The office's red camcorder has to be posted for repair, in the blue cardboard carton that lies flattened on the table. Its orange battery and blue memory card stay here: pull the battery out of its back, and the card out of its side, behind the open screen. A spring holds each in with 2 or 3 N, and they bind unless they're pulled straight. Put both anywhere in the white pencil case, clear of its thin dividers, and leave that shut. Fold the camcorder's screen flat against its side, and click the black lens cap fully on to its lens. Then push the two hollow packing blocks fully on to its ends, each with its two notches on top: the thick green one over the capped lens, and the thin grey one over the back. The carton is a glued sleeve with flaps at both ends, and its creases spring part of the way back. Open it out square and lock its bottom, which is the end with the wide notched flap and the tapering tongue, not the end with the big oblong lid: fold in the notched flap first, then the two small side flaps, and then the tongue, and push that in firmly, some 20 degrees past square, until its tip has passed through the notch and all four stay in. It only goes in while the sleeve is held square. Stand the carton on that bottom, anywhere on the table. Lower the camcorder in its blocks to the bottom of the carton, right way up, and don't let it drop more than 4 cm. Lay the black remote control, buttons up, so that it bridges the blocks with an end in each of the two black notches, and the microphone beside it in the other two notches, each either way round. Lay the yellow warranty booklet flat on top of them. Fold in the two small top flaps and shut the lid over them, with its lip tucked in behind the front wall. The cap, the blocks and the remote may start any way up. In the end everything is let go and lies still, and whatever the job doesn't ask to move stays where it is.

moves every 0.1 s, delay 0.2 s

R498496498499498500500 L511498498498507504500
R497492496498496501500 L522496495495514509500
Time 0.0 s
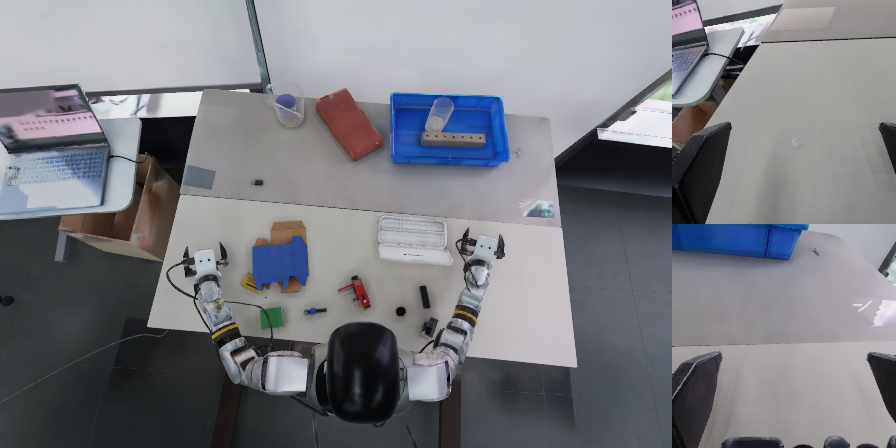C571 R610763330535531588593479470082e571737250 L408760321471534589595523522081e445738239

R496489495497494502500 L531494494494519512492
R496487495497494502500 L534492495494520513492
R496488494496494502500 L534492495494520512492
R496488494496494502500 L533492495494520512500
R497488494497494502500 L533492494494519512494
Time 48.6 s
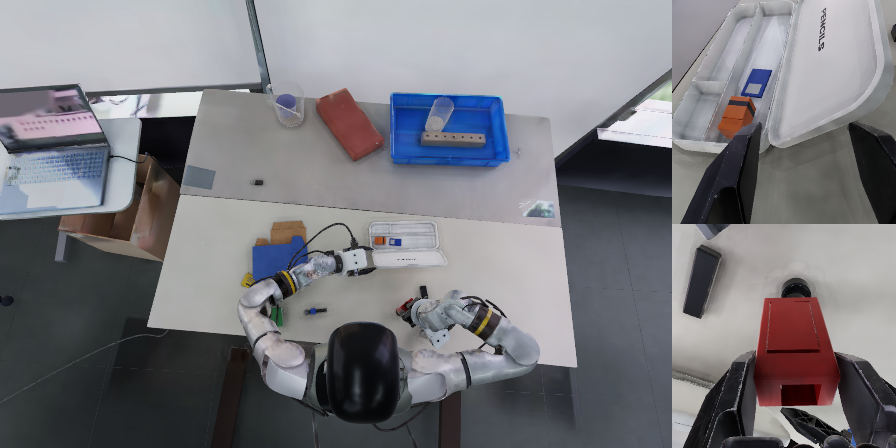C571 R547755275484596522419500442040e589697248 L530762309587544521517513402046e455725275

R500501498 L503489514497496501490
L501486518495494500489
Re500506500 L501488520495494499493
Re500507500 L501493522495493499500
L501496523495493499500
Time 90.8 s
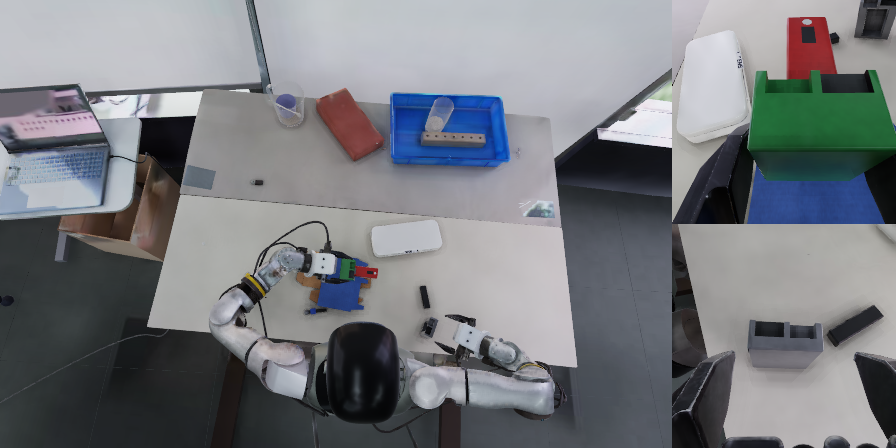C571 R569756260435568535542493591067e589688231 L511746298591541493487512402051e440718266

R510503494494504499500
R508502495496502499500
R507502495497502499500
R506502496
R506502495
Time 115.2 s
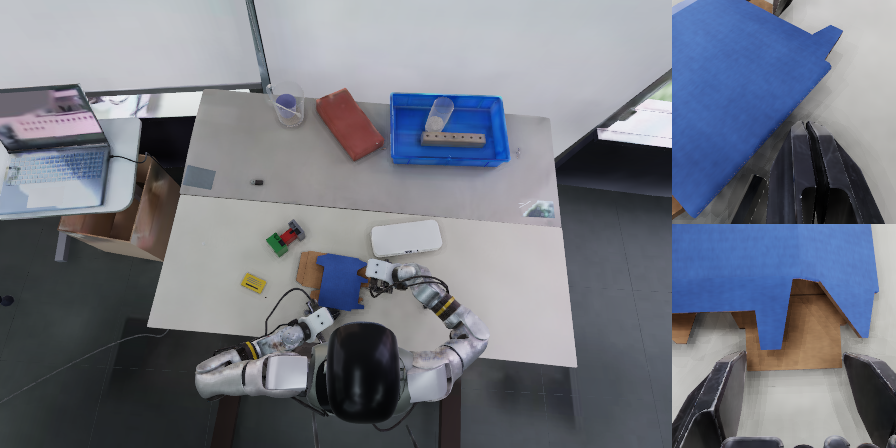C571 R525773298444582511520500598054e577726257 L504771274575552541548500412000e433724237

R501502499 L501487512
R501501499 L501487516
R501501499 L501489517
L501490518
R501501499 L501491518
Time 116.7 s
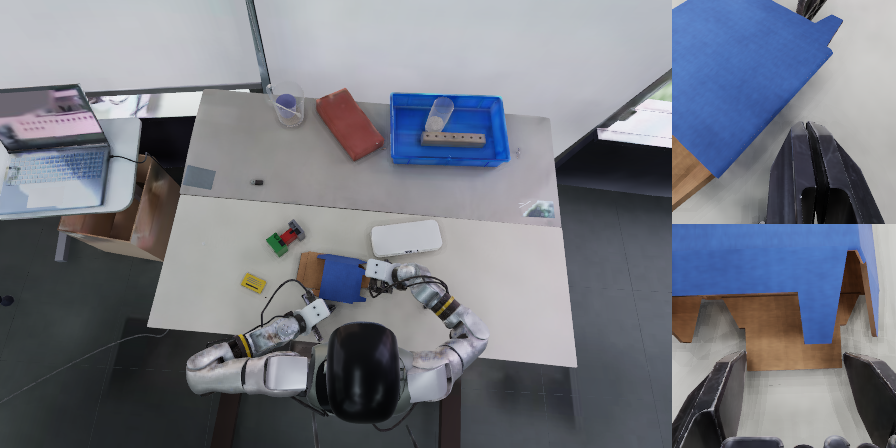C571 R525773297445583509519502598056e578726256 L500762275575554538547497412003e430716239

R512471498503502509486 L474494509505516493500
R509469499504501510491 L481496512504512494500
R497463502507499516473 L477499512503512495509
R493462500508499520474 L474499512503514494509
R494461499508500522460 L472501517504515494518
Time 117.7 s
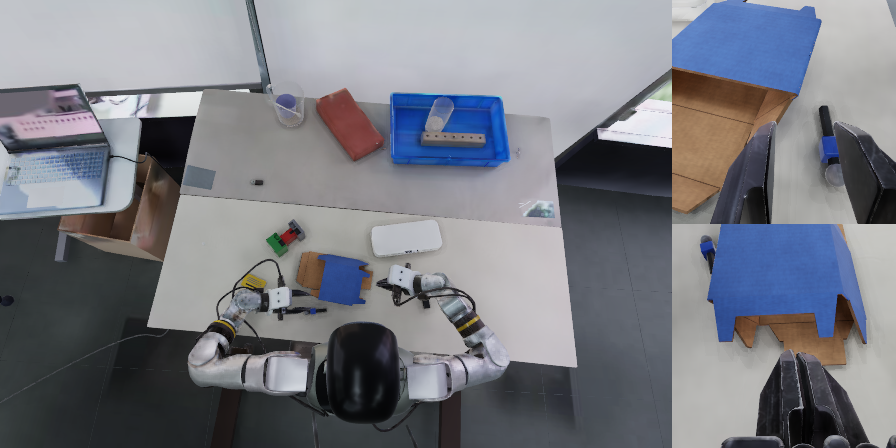C571 R528757291422561513520505598000e585722244 L483763280592539503505496400030e431719244

R498491505504500502500 L493498517503504498511
R498491505504500502500 L492499515502503499500
R498491505504500502500 L492498514502502499500
R498493505503500502500 L493497515502502498500
R499495503 L493497515502503498500
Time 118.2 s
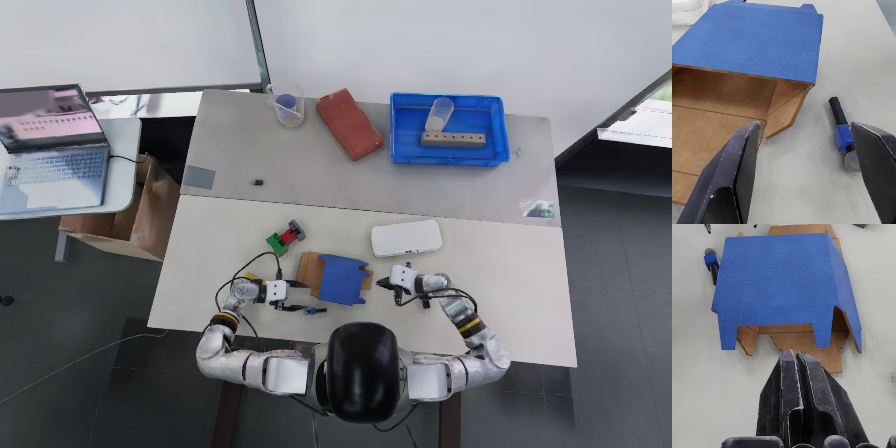C571 R528755291421559514519503598000e585722244 L481763283593536496497496400049e434723248

R500498502 L494497512
L494497509
L495496507502498500500
L496496508502497500500
L497495508503497500500
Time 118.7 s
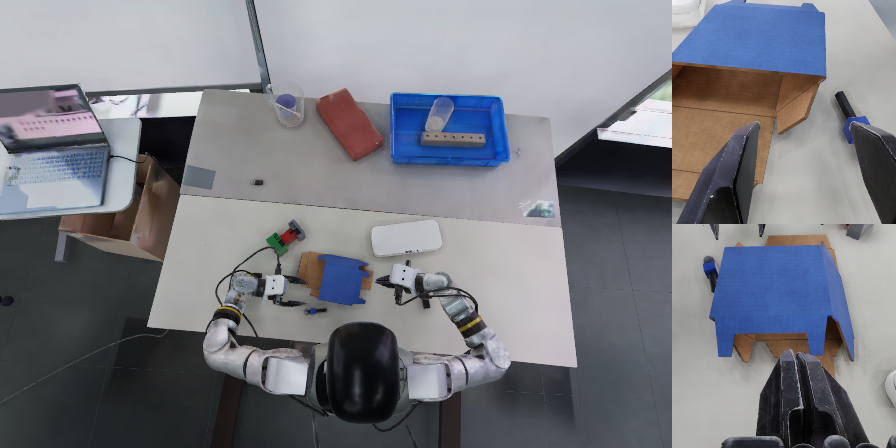C571 R527754292420558515519501598000e585722244 L481764285593535491492496400049e436725251

L497495508502498500500
L498496507
L498497505
L499499503
hold
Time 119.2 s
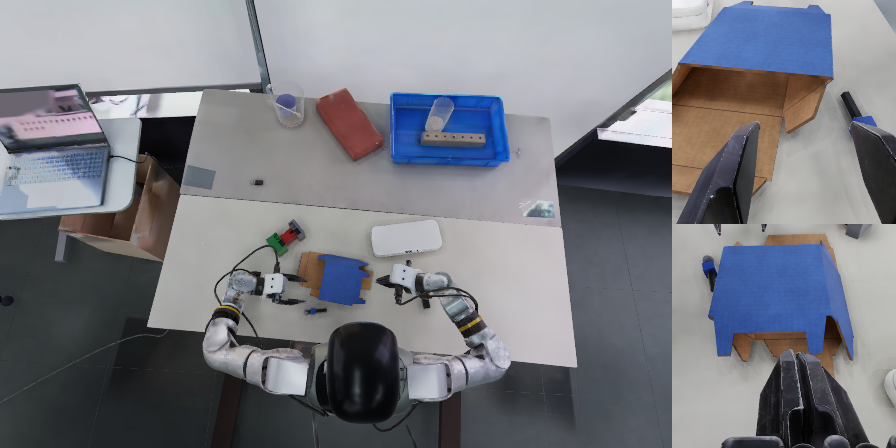C571 R528754292420558515519502598000e585722244 L480763287594535493494497400049e436725251

hold
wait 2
L510504497501504500500
L519508495500509500500
L525512493500510500500
L524513492499507501500
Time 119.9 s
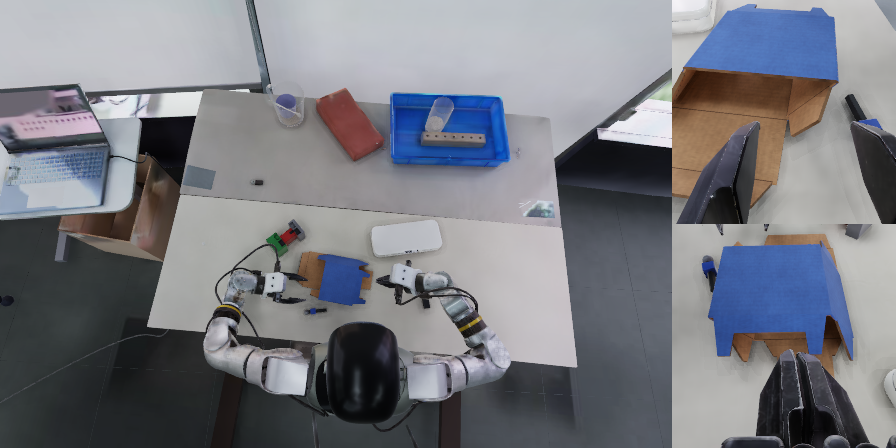C571 R528754292420558515519501598000e585722244 L483763287594534490490499400049e437726252

L514510493499503502500
L514507494500503501500
L515506495500503501500
L516507495500504501500
L510505496500503501500
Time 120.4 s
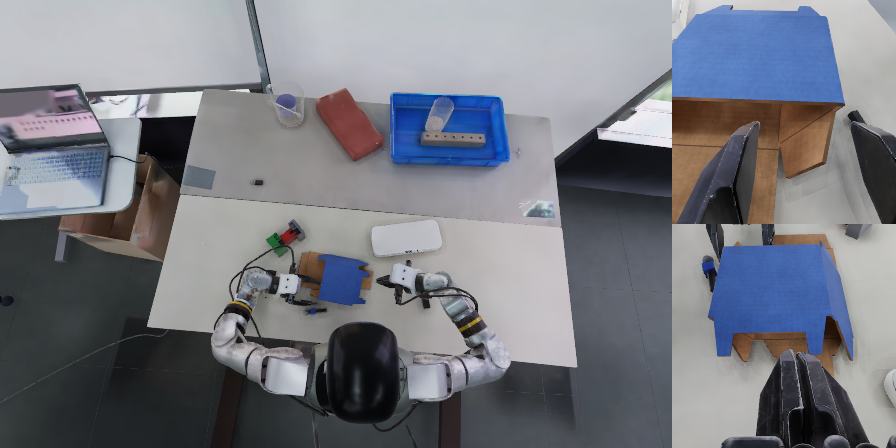C571 R528754292420558515519501598000e585722244 L490767285593534485484498401049e440729254

L509505496
L508504497
L510504496499502500500
L510504496
L510504496500503500500
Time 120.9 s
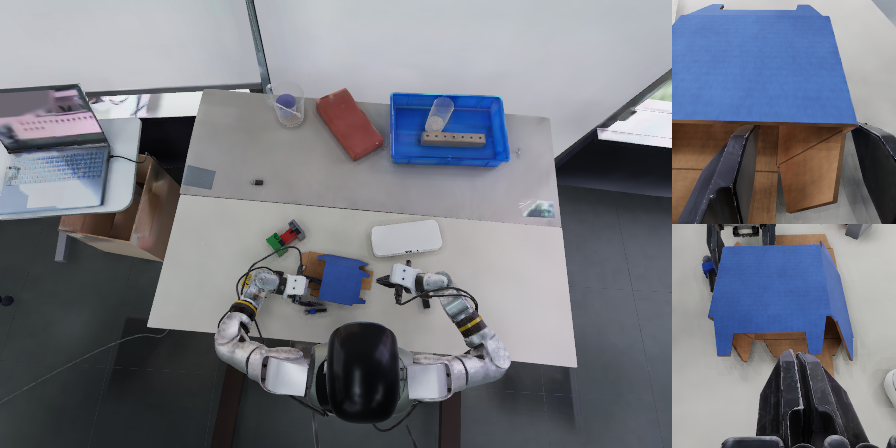C571 R527754292420558515519501598000e585722244 L494768284592535483483498402049e441730255

L509504496
L506503497
L503502497
L502501498500501500460
L502501498500501500460
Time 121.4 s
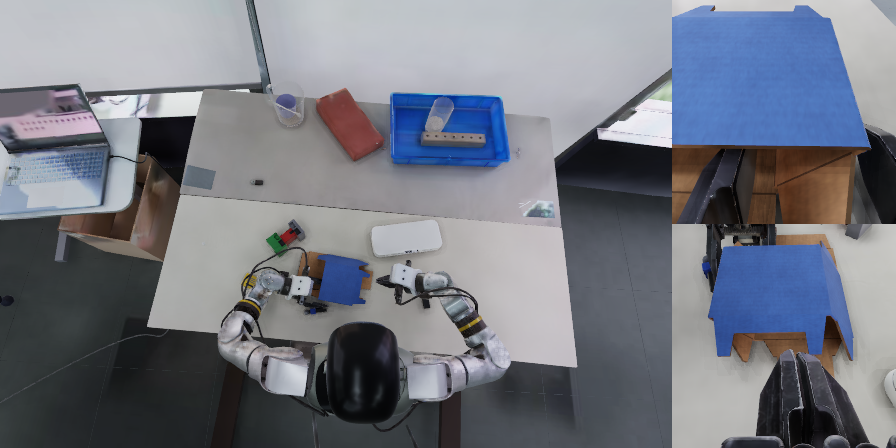C571 R527754292420558515519501598000e585722244 L497769284592534482481498402049e442731255

L502501498500501500464
L501502496499502501482
L500504494498502502495
L500504495
L499504496
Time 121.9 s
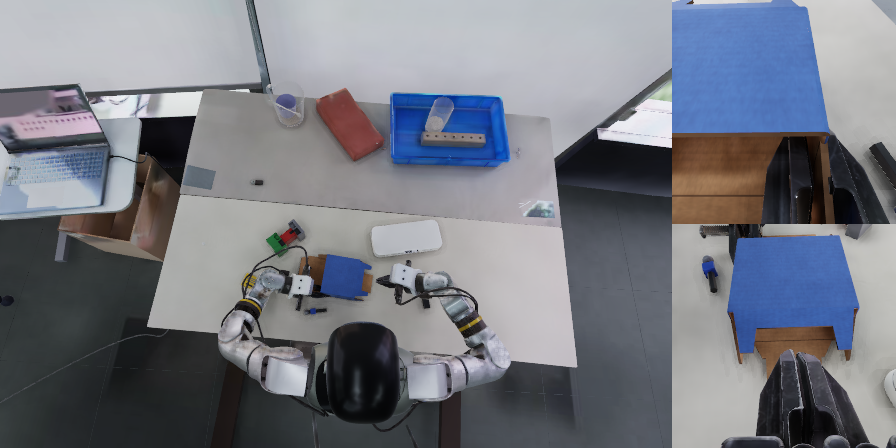C571 R527754292420558515519501598000e585722244 L497768284593534482481500402002e442731256

L499504497
L499503498
L499503498
L499502498
L499502498
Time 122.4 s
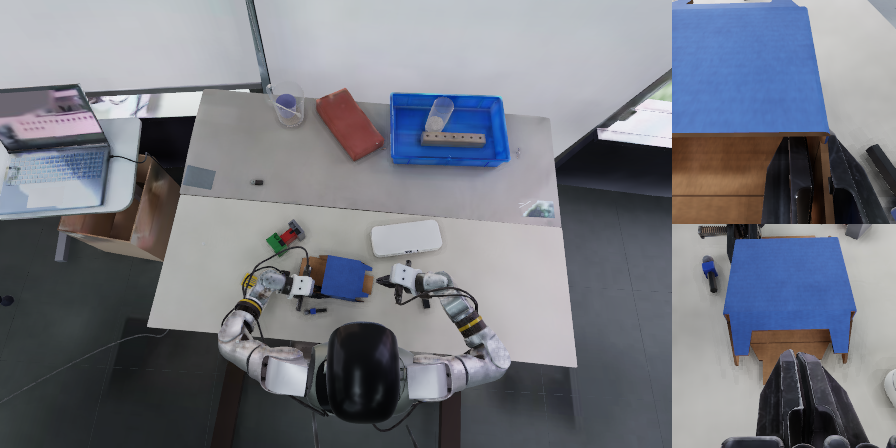C571 R527754292420558515519501598000e585722245 L498768284592534482480500402002e442731256

L499502498
L499502499
L499502499
L499502499
L499502499
L499502498
L499502499
L499502499
L499502499
R491503501500500498500 L500502499
R483505502500500496500 L500502499
R475510501499500496500 L500502500
R474513499498500497500 L500502500
R483519499 L500502499
R492523498 L500502500
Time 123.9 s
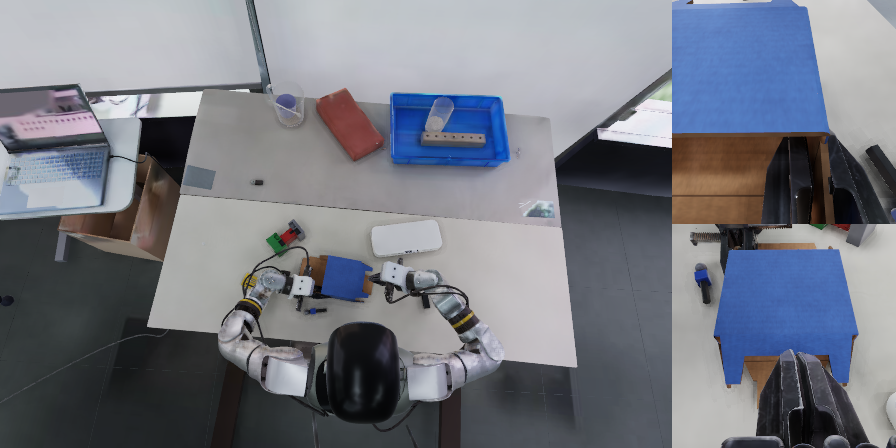C571 R520755294421559515519500598000e583725248 L498768284592534481480500402002e442731256

R496520499 L500502500
R495515499 L500502500
R493512499 L500502500
R492509498 L500502499
R492504497 L500502500
